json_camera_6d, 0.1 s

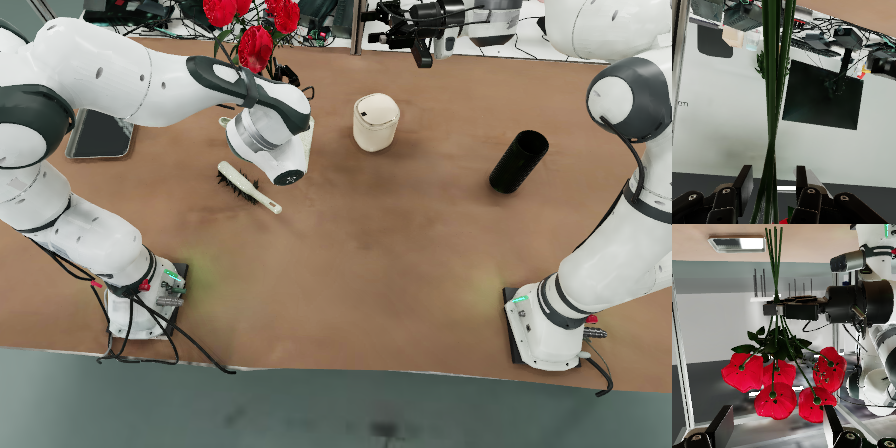R 70 -460 890, -98 16 -9, 19 87 -46, 75. L -173 -400 962, -22 -86 46, -96 28 7, 36. Camera 1030, 1 -45 -89
{"right": {"position": [0.070, -0.460, 0.890], "rotation": [-0.009, 0.467, 0.884, 0.187, 0.869, -0.458], "gripper": 0.075}, "left": {"position": [-0.173, -0.400, 0.962], "rotation": [0.192, 0.422, 0.886, -0.956, 0.283, 0.072], "gripper": 0.036}}

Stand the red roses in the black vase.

{"right": {"position": [0.070, -0.460, 0.890], "rotation": [-0.008, 0.467, 0.884, 0.186, 0.869, -0.457], "gripper": 0.076}, "left": {"position": [-0.123, -0.404, 0.960], "rotation": [0.081, 0.462, 0.883, -0.992, 0.123, 0.027], "gripper": 0.000}}
